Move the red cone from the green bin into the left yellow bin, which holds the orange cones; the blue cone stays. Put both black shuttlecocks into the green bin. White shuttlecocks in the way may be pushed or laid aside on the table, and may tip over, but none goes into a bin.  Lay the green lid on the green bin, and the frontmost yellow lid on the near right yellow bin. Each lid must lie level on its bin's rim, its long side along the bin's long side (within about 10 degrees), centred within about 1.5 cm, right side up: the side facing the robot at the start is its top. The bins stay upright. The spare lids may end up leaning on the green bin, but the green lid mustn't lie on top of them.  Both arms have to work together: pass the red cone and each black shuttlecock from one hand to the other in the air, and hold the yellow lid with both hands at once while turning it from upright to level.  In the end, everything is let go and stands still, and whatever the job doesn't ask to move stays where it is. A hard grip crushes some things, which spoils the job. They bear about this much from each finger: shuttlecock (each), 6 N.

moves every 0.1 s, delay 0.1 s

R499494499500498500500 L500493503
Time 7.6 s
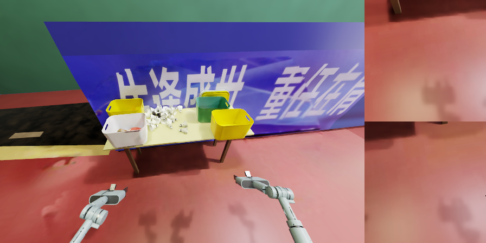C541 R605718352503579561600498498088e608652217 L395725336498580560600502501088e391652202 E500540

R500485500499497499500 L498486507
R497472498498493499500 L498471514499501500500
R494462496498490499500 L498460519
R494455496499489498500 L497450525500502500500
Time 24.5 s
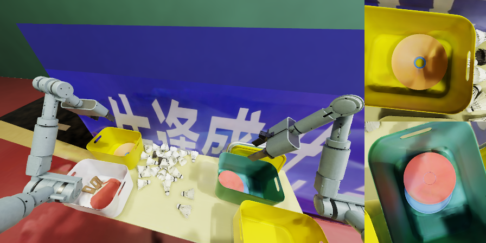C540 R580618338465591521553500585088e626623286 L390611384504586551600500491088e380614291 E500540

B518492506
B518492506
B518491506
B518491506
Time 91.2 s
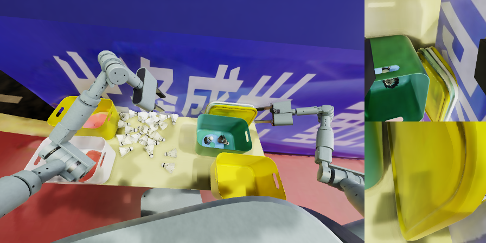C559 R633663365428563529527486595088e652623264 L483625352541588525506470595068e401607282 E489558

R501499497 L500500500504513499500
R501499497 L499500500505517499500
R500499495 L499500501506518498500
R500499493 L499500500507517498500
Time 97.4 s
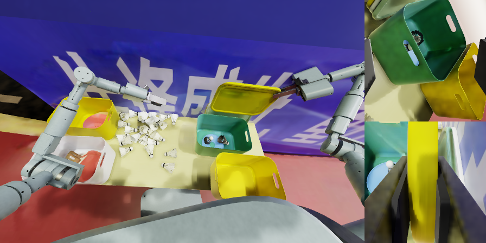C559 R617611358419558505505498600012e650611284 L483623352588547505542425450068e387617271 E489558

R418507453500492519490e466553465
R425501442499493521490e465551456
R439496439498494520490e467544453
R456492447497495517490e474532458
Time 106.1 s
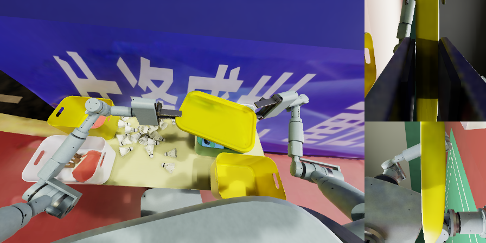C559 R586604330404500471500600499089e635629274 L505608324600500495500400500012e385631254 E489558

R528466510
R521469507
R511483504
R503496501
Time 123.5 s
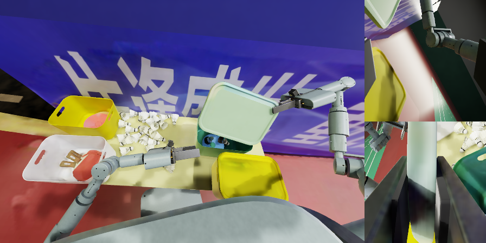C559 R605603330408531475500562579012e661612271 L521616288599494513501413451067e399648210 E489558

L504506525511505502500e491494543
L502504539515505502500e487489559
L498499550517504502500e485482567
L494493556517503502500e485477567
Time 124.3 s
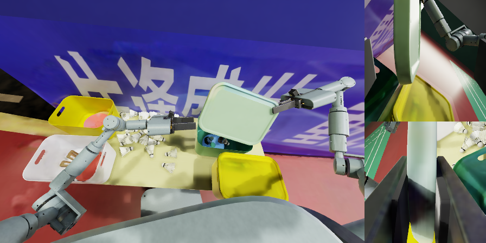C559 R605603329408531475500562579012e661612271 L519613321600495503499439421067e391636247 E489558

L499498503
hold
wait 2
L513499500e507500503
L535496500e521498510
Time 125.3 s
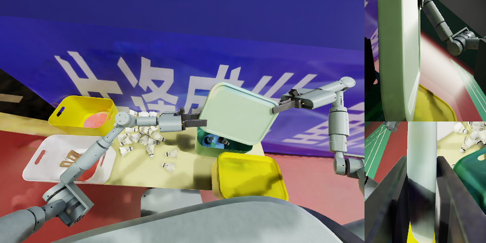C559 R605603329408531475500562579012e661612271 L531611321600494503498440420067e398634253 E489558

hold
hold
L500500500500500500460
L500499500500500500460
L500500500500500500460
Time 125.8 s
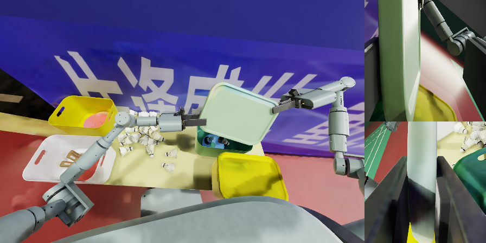C559 R605602329408531475499562579012e661612271 L531611321600494503499440420032e398634253 E489558

L500500500500500500467
L500500500500500500479
L500499500500500500488
L500500500500500500488
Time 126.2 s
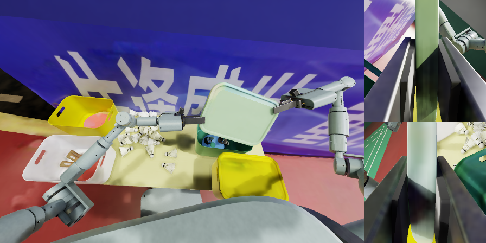C559 R605602329408531475499562579012e661612271 L531612322600495504500439421012e398634253 E489558

L500500500500500500488
R500500500500500500540
R500500500500500500540
R500500500500500500540
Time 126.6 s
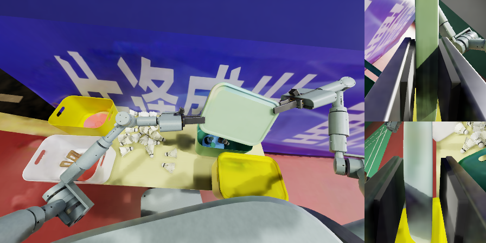C559 R605602329408531475500562578052e661612271 L531612321600495503499439421012e398634253 E489558

R500500500500500500540
R500500500500500500529
R500500500500500500510
hold
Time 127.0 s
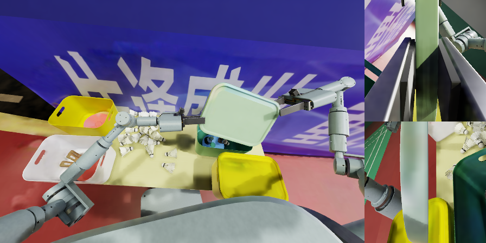C559 R605602329408531475500562578088e661612271 L531612321600495503499439421012e398634253 E489558

hold
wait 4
R508495502
R516490504
R526477508
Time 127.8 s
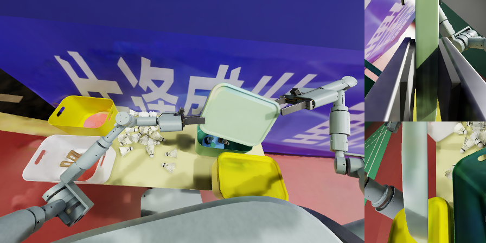C559 R608600330408531476500562578088e661609273 L531612321600495503499439421012e398634253 E489558

R532467510
R527466509
R520469507
R510482504
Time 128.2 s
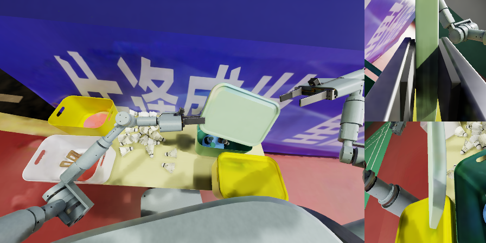C559 R620587333408531476500562578088e663603279 L531612321600495503499439421012e398634253 E489558

R503494502
hold
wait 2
L501507499494499499490e498501497
L502525498479497497490e493505490
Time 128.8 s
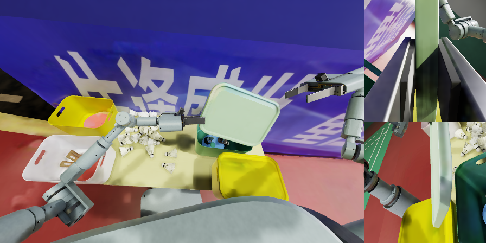C559 R621586334408531476500562579088e663600281 L530612322600494504500437422012e397635251 E489558

L502549496463495495490e488509482
L499569493453493495490e485511476
L496579490451492496490e484511474
L494574489458492497490e486508478
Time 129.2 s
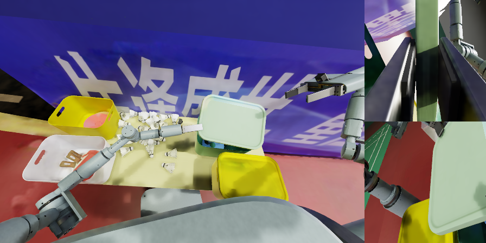C559 R621586334408531476500562579088e663600281 L530637320598495519499403476012e392638245 E489558

L495551491473494498490e491505485
L498522494489498499490e496502494
L499504498
hold
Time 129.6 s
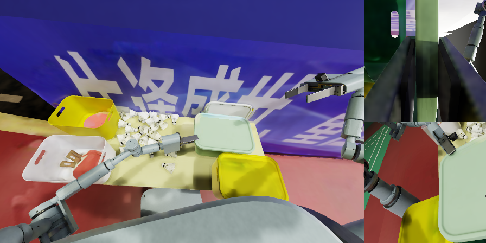C559 R621586334408531476500562579088e663600281 L529651317597498524498400501012e389640240 E489558

hold
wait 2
L499510506e507501500
L497528515500501501490e521503500
L496531515500501500490e524504499
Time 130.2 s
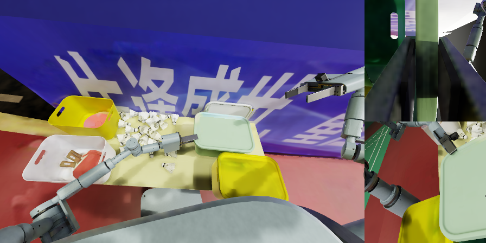C559 R621586334408531476500562579088e663600281 L528656320597499523499400500012e391640240 E489558

L498514508e513502500
L500503502
hold
hold
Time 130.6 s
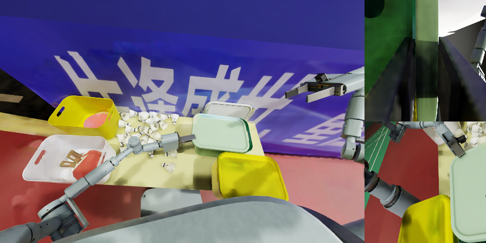C559 R621586334408531476500562579088e663600281 L528661322597499523499400500012e396641240 E489558

hold
L500500500500500500532
L500499500500500500532
L500500500500500500521
hold
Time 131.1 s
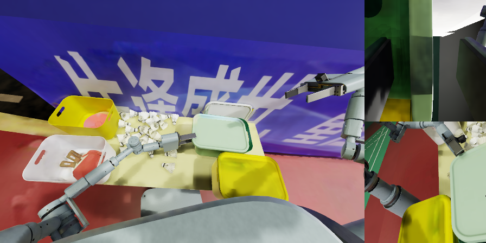C559 R621586334408531476500562579088e663600281 L528660322597499523498400500044e395641240 E489558

hold
hold
L490501498e491500496
L473502493500499502500e475501488
L469503492501498502500e471501485
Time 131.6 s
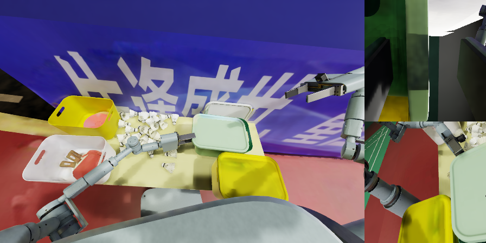C559 R621586334408531476500562579088e663600281 L523659321597499523499400500044e393641239 E489558

L483503495e484500491
L496502499
hold
hold
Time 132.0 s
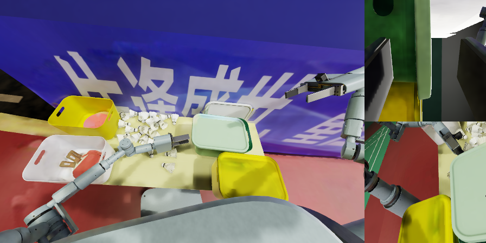C559 R621586334408531476500562579088e663600281 L518661320597500525500400499044e387641236 E489558

hold
L500500499500500500463
L500500500500500500463
L500500500500500500479
hold
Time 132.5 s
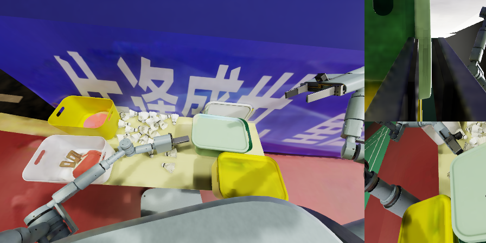C559 R621586334408531476500562579088e663600281 L518661320597500525500400499006e387641236 E489558

hold
hold
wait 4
L504501501
L509501503
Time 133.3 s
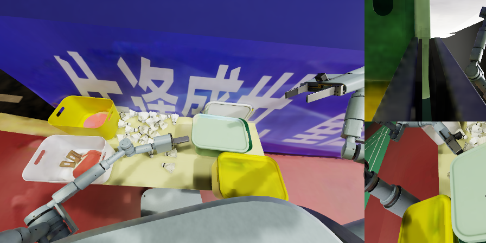C559 R621586334408531476500562579088e663600281 L519660320597499525500400499004e388641236 E489558

L511501503
L511502503
L511501503
L511501503
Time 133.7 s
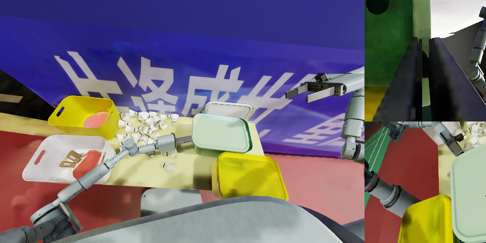C559 R621586334408531476500562579088e663600281 L524661321597499525499400499004e392641237 E489558

L511501503
L511501503
L511501503
L511501503
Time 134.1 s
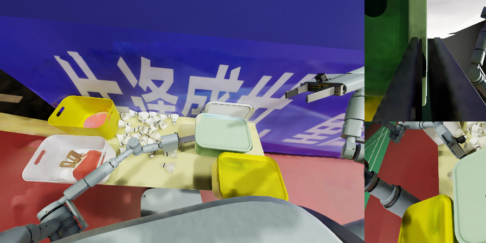C559 R621586334408531476500562579088e663600281 L528661322597499525499400499004e396641239 E489558

L511501503
L511501503
L506501502
L502500501
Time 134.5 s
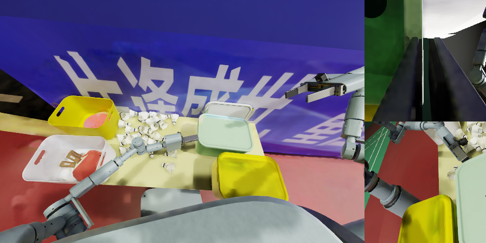C559 R621586334408531476500562579088e663600281 L532662323597499525499400499004e399641240 E489558

L496499499
L490498497
L487482497
L486465497
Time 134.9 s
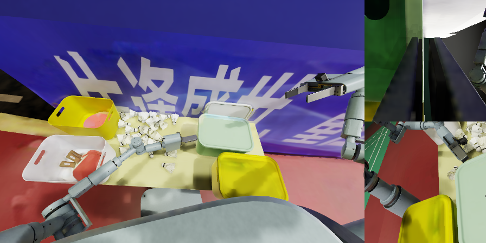C559 R621586334408531476500562579088e663600281 L529660323597500525500400499004e395640241 E489558

L483455494
L480452494e459487508
L487473496e478493503
L496493498
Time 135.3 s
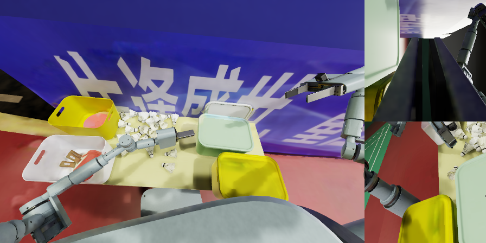C559 R621586334408531476500562579088e663600281 L522641321597498525499400499004e383636243 E489558

hold
hold
hold
hold
L495492499499500500540
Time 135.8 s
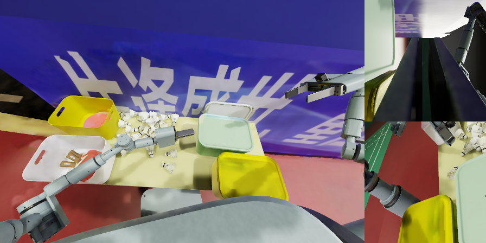C559 R621586334408531476500562579088e663600281 L522641321597499525499400499004e380635244 E489558

L491483498500500500540
L488479497501500500540
L488480497500500501540
L493489497500500501532e492498498
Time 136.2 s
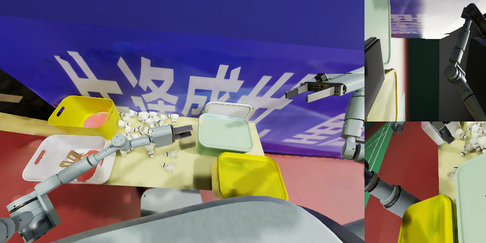C559 R621586334408531476500562579088e663600281 L518635320597499525499400500074e375633245 E489558

L498497499501500500513e503505493
hold
hold
hold
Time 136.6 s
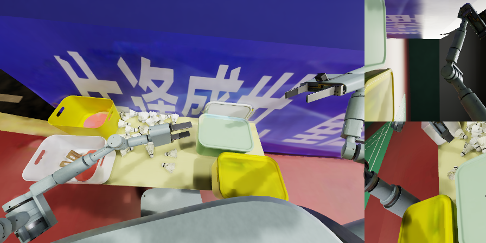C559 R621586334408531476500562579088e663600281 L517633320597499525499400498087e374632245 E489558

hold
hold
hold
hold
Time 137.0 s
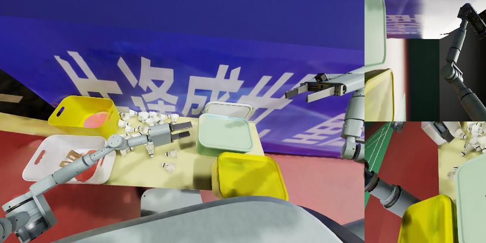C559 R621586334408531476500562579088e663600281 L517633320597499525499400498087e374632245 E489558

hold
hold
hold
hold
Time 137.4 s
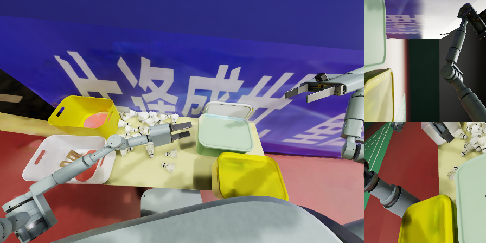C559 R621586334408531476500562579088e663600281 L517633320597499525499400498087e374632245 E489558

hold
hold
hold
hold
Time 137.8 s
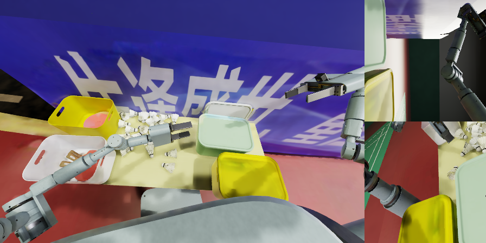C559 R621586334408531476500562579088e663600281 L517633320597499525499400498087e374632245 E489558

done
